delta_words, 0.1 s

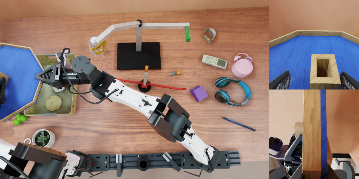R -335 618 250, -100 0 -3, 0 100 0, 18. L -472 588 233, 16 23 96, 99 3 -17, 59. Camera 895, -1 95 32, 100 1 0

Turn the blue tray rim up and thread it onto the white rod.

R down 3 tipaway 0 close 18 L right 5 up 3 away 2 tipaway 0 open 1
